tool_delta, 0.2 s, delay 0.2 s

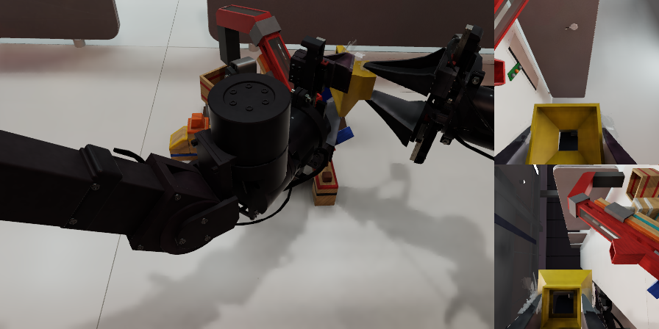R 145 279 384, -86 1 51, 1 100 -1, 31. L 111 280 382, 57 0 82, -1 -100 0, 56. Camera 533, 2 74 68, 100 -2 0

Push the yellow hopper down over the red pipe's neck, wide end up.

R500500500500500500512 L499500499500499500459
